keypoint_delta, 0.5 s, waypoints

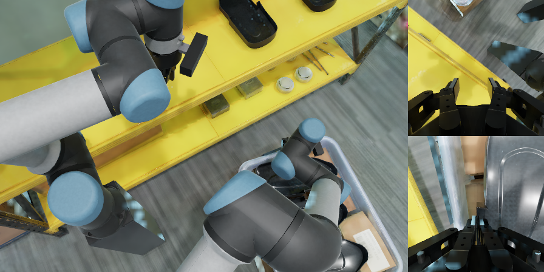R 308 1140 376, -5 100 0, 23 2 -97, 3. L -93 656 411, -8 100 -2, -35 -5 -94, 43. Camera 1004, 0 92 38, 100 0 0

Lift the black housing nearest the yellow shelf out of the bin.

R500483501502501495500501504 L499501501505499502500499494
